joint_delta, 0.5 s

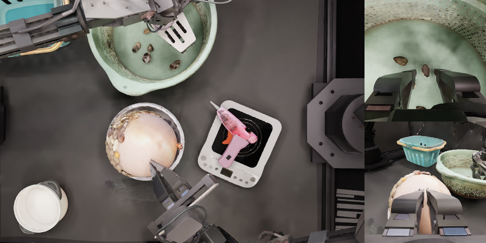R joints 40 21 23 -83 79 133, -80 -35 156, 72 66 -22, 68 -74 1, 2. L joints 21 47 -30 5 64 -22, 221 -60 21, 9 -12 -99, -78 -62 0, 26. Camera 22 -132 689, -3 8 -100, 0 -100 -8

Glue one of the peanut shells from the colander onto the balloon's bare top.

R500500500500500500499 L501503504500493500501
